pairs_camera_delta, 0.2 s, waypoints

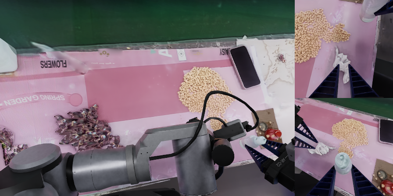R 293 127 688, -57 -46 68, 79 -52 32, 34. L 159 119 705, 32 4 94, 35 92 -17, 22. Camera 722, 22 -26 -94

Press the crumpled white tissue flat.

R: position x=+0 y=+0 z=+0 grip=-12 | L: position x=+1 y=+0 z=+0 rotation rx=+0.0 ry=-0.1 rz=-0.1 grip=-22
